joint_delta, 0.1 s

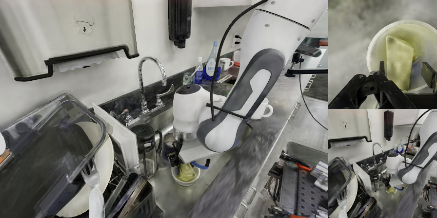R joints 12 31 4 -129 -8 159 57, 507 154 -84, -1 0 -100, 57 82 0, 57. Camera 313 523 453, 52 -67 -53, -80 -60 -4

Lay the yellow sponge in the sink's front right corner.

R506521493506498516502501
